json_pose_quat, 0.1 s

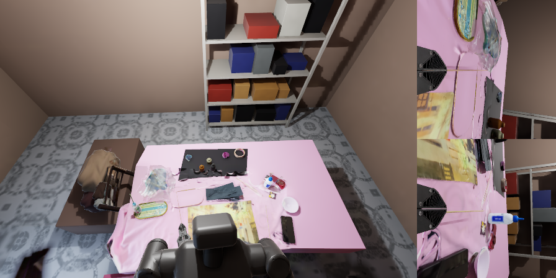R 128 -378 59, 97 -9 -24, -10 -99 -2, 2. L 248 196 61, 94 22 -25, 24 -97 3, 2. Camera -64 6 1385, 62 -1 -78, -3 -100 -2
{"right": {"position": [0.128, -0.378, 0.059], "rotation": [0.023, 0.786, -0.045, 0.617], "gripper": 0.002}, "left": {"position": [0.248, 0.196, 0.061], "rotation": [0.062, -0.784, -0.103, -0.609], "gripper": 0.002}}

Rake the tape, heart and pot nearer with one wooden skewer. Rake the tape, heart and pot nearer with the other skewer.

{"right": {"position": [0.159, -0.354, 0.089], "rotation": [-0.021, 0.797, -0.075, 0.599], "gripper": 0.000}, "left": {"position": [0.274, 0.209, 0.107], "rotation": [-0.020, -0.804, -0.123, -0.582], "gripper": 0.000}}
